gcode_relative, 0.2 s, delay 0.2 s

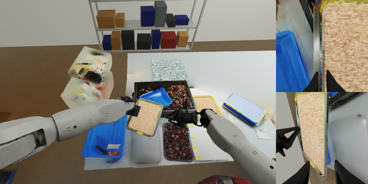R 568 -113 209, 31 76 -57, -22 -53 -82, 37. L 643 96 173, 39 -14 -91, -36 -93 -1, 12. Base. Camera 158 61 915, 66 1 -75, 0 -100 -1

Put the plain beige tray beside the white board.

T1 G91 G1 X-8.4 Y15.6 Z-3.9 A0.5 B0.5 C1.8 S38.9
T2 G91 G1 X-0.3 Y-0.5 Z-0.2 A0.0 B0.0 C0.0 S0.0
